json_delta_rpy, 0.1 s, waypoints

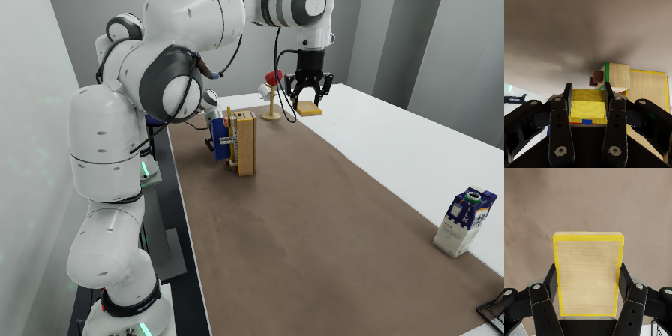R 562 -198 368, 0 0 -100, 99 -16 0, 64. L 373 157 42, -2 -81 -58, 100 1 -5, 39. Camera 146 -903 647, 28 80 -53, 95 -33 0

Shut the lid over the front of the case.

{"right": {"position": {"x": 0.1, "y": -0.1, "z": 0.1}, "rotation": {"roll": 0.0, "pitch": -0.3, "yaw": 0.0}, "grip": 0.27}, "left": {"position": {"x": -2.7, "y": 4.3, "z": 7.0}, "rotation": {"roll": 1.8, "pitch": 0.9, "yaw": -0.2}, "grip": 0.00}}
